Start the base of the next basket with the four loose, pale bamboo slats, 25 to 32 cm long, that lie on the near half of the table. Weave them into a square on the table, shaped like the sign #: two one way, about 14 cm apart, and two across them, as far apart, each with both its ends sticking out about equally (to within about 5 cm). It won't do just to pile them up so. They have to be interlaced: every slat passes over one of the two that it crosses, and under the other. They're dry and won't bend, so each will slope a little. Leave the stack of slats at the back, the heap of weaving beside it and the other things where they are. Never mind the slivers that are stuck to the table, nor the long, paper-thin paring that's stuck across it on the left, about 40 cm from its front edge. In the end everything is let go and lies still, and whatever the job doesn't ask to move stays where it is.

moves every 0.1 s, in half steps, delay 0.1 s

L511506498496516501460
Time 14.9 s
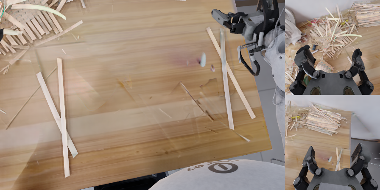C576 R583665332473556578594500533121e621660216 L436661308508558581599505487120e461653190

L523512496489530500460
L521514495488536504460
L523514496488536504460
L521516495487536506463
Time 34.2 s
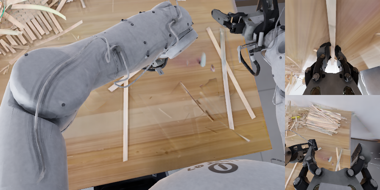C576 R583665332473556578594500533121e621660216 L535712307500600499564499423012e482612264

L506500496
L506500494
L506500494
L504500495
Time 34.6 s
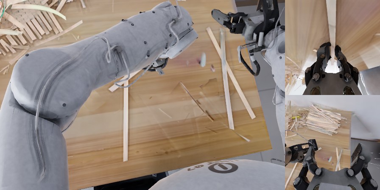C576 R583665332473556578594500533121e621660216 L535712307501600498564498424012e483612264

L503498497
hold
hold
hold
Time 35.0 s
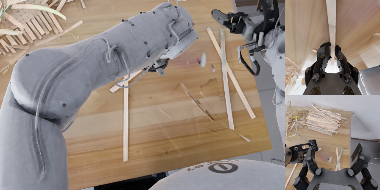C576 R583665332473556578594500533121e621660216 L536712307501600498564498424012e483613264

hold
R500500500500500500460 L499498502500500500530
R500500500500500500460 L499498502500500500530
R500500500500500500460 L497482501500500500524
R500500500500500500460 L496468501500500500506
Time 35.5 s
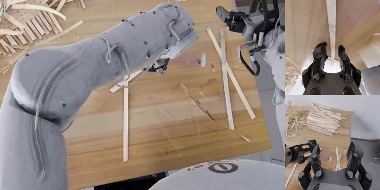C576 R583665332473556578594500533083e621660216 L536712306501600498564497423037e482612264

R508518477489504496464 L478450503
R514536454479506493479 L461442503
R513540447477506494493 L456442505
R515540446477506494500 L451452501
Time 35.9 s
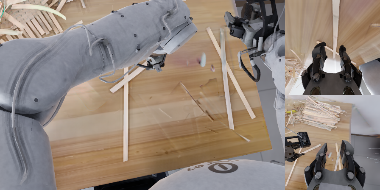C576 R586670325478566572595500530042e621660214 L530701306501600497564497424040e473606265

R515542446475506493500 L442458500
R515542448475506493500 L438464501
R515540448475506493500e524492492 L436466500
R516540444475508493500e529492491 L432470499
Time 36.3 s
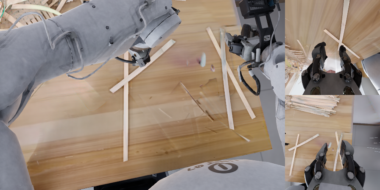C576 R589677315484577562597500525042e622660211 L520695306501600498564497424040e463601264

R515540446477506494500 L434472500
R513542445476506496500 L434474500
R516542444474506495500 L432474499
R515540446474506495500e642440547 L432476501
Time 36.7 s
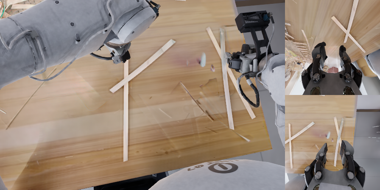C576 R591686303489588546598503518042e631656212 L505689306501600498564497423040e451596260

R526544446474502489500e635428555 L432476499
R523544447474504490500 L429474498
R522542451475504493500 L430474498
R521540448475504493500 L434468500
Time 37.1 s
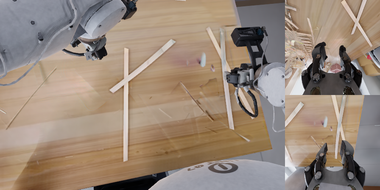C576 R595693293494595531599501515042e650646219 L493684305502600498564497423040e442592255

R522540446474506495500e542460526 L439464499
R520538452478506496500 L445464499e470466476
R514524473487504495500 L466476500e483470488
R508522473488502498500e515482516 L484490503
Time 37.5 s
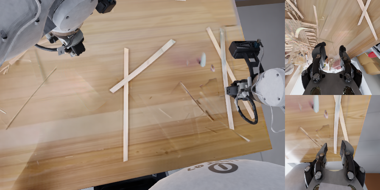C576 R598700284498599515599501511042e656640223 L482678305502600498565497424040e436587250

R510520474488502498500 L496498501
R513520477488504498500
R507516479490504498500
R506514483492502499500e515480518 Le505486504
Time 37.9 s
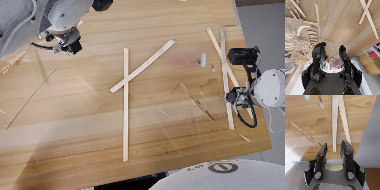C576 R600703279499600508600500509042e658637224 L481677305501600498564498424040e435585250

R504512482492502499500e518476521 Le505482504
R510508491494500498500
R505508491494500498500
R506510489494502498500
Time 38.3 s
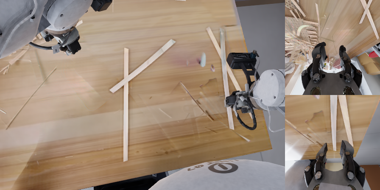C576 R601705276499600502600501508042e660635227 L481677305501600498565498424040e436584250

R503508491e510484514
R502506494e510484512
R504502499
hold
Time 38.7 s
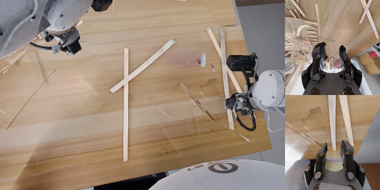C576 R601707274500600500600500507042e661633228 L481677305501600498564498424040e436584250

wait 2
R502506501500494500500
R504512501500490500500
R503512499498492499500
R501512498e504490512
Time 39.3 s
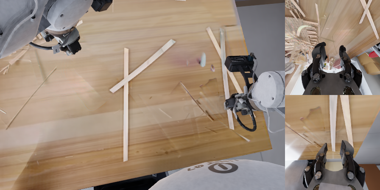C576 R602708274500600500599500511042e661633229 L481677305501600498564498424040e436583250

R500512500e504490512
R504510501
R502508501
R500506500
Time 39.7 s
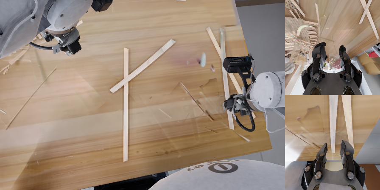C576 R602710274500600500599500512042e662632230 L481677305501600498564498424040e436583250

R498506499
R498508499
R498508499e504492508
R498508499e505490510
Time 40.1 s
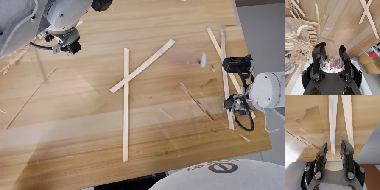C576 R602711274500600500599500512042e662632230 L481677305501600498564498424040e436583250

R502506501
R504506501
R500500500
hold
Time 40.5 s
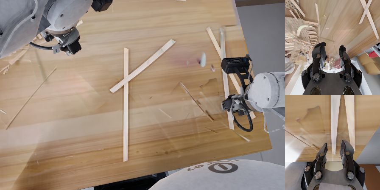C576 R601712274499600500599501512042e662632231 L481677305501600498564498424040e436583250

R501500498
hold
hold
R500500500500500500460
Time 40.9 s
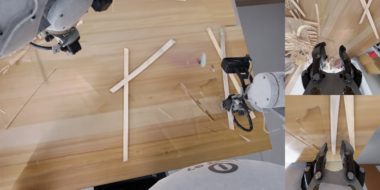C576 R601712274500600500599500512042e662631231 L481677305501600498564498424040e436583250

R501502498499500502460
R503502499499500502472
R502500501500500500490
R500500500500500500490
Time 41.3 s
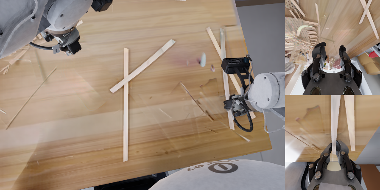C576 R601712274499600500599501512012e662631231 L481677305501600498564498424040e436583250

R500500500500500500490
hold
R497482501500494500490
R493462502500488500490
R472458513502474501490
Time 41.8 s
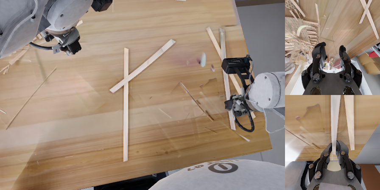C576 R601710274500600499599501514012e662631232 L481677305501600498564498424040e436583250

R452466521502466501490
R437478526501464503490
R433488527501462503490e467514562
R435496527502462501490e463508567
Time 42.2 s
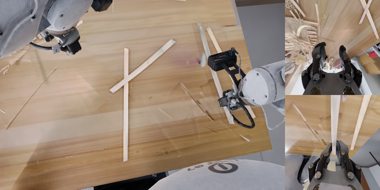C576 R593704277499600499593501537012e658633239 L481677305501600498564498424040e436583250

R439498529504464499490
R461498520502478501490
R467504514500482500490
R467508514500480500490e479492541
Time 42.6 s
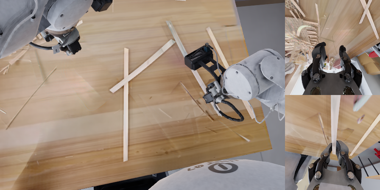C576 R583704282499600500583501555012e652635249 L481677305501600498564498424040e436583250

R464508512500480500490e478490543
R477504515503484499490
R486510510502488501490
R492516505500492500490
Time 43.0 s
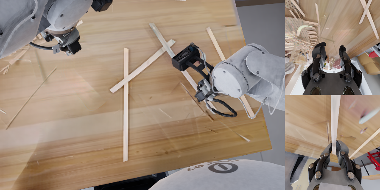C576 R578706284499600500576501565012e648634256 L481677305501600498564498424040e436583250

R494516500500494500490e496484522
R493514502500494500490e499478527
R500512506501494498490
R498514506503494499490
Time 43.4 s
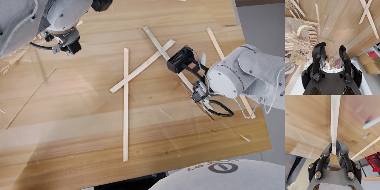C576 R576709284499600499573501568012e647632259 L481677305501600498564498424040e436583250

R495512502
R497506501e499488515
Re499486515
R503498503
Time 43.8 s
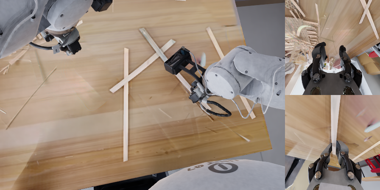C576 R576711284499600500571501570012e646631260 L481677305501600498564498424040e436583250

hold
hold
hold
hold
R500498500500498500531
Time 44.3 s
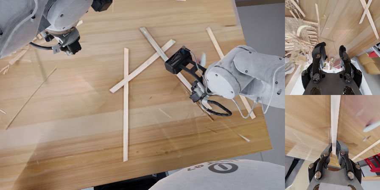C576 R576711284499600500571500570012e646630261 L481677305501600498564498424040e436583250

R500498500500498500531
R505482504500502500524
R511466506500504500506e514468516
R533468520500512500500e527458508
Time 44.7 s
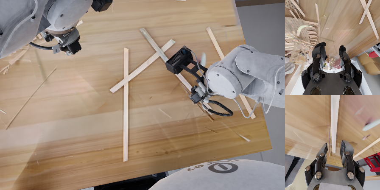C576 R577709284499600499572501569041e648629261 L481677305501600498564498424040e436583250

R555478535502514501500
R554486532500514500500
R554490534500516500500
R559496536500516500500
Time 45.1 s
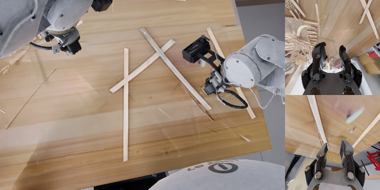C576 R586705289499600499578501563041e653622260 L481677305501600498564497424040e436583250

R565500538501518498500
R561506533501516498500e523474489
R552510527500514500500e518476492
R546510525501512498500
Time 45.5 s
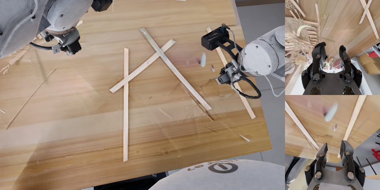C576 R597705296499600499585501553041e658618257 L481677305501600498564497424040e436583250

R537508520501510498500
R527506514500506500500
R517510511500506500500
R509516505
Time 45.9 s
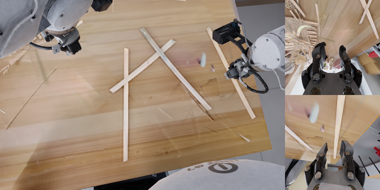C576 R603707299500600500588500548041e660617256 L481677305501600498564497424040e436583250

R506516502
R504516501499502502500
R504516501
R504516501500502500500
